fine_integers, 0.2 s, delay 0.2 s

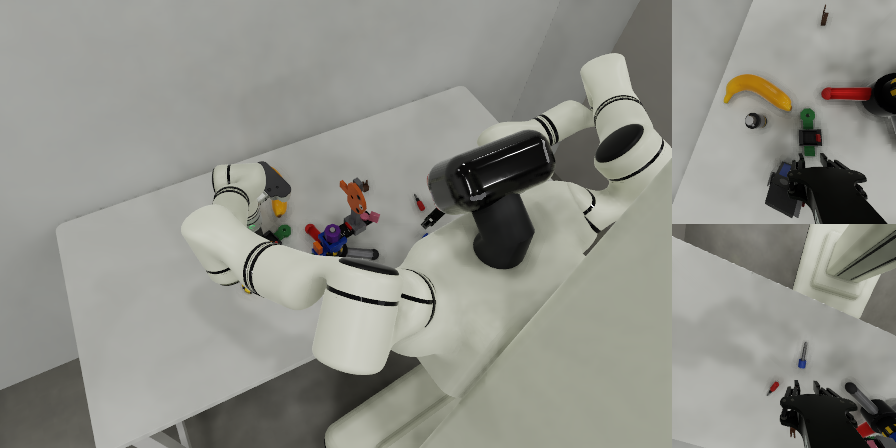R 279 -167 82, 29 9 -95, -30 95 0, 29. L 441 218 49, 17 -7 -98, -95 -28 -15, 33. Camera -176 348 1035, 48 -27 -83, -49 -87 0
27945,-16709,8217,-4300,28065,732,2916,44113,21755,4916,-24599,18537,-2819,3341

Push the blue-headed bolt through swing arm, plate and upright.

26963,-16383,6387,-2286,28838,325,2968,44093,21767,4913,-24617,18524,-2804,3376
